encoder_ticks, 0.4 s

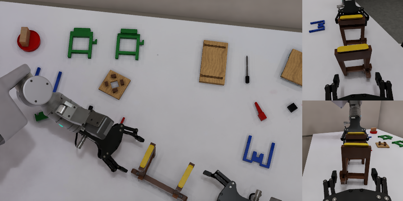R joints 48 60 -108 -91 52 -50 22, 322 -56 69, 25 97 -1, 97 -25 4, 71. L joints -80 46 118 -68 -58 -34 -65, 378 113 69, -26 -81 -53, -95 32 -2, 72. Camera 188 36 993, 33 5 -94, 16 -99 0
2598,2732,824,1009,2642,1478,2294,71,1136,2569,3386,1273,1386,1665,1311,72

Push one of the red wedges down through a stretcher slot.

2668,2753,905,1088,2459,1453,2406,72,1042,2572,3391,1214,1637,1609,1388,72
